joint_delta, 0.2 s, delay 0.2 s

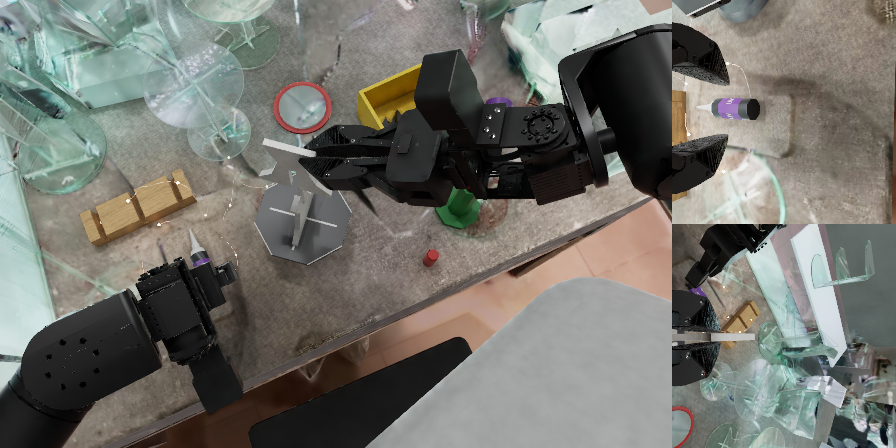R joints -34 -52 28 -141 -86 56 -22, 412 -13 300, 54 68 -49, 78 -62 0, 8. L joints -35 55 -54 -119 -58 -31 -78, 392 181 64, 33 1 -94, -2 100 0, 50. Camera 171 56 836, 28 -12 -95, -38 -92 0

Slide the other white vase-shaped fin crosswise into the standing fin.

R521495504498531487517492 L498499499500500499500500
